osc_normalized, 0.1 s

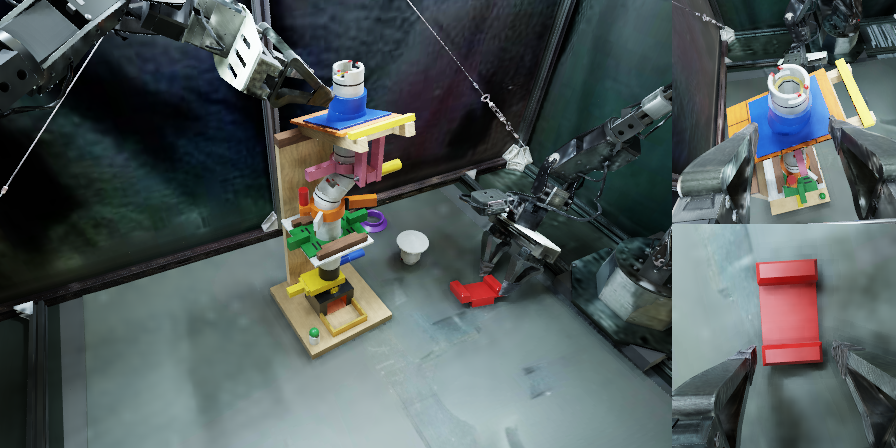R 135 -288 24, -16 55 -82, 92 -22 -33, 58. L 230 2 400, -5 -87 -50, -100 6 0, 57. Camera -225 189 633, 67 -32 -67, -42 -91 1

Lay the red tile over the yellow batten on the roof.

[-0.011, 0.006, 0.000, -0.004, -0.001, 0.021, -0.72, 0.000, 0.000, 0.000, 0.000, 0.000, 0.000, -0.68]
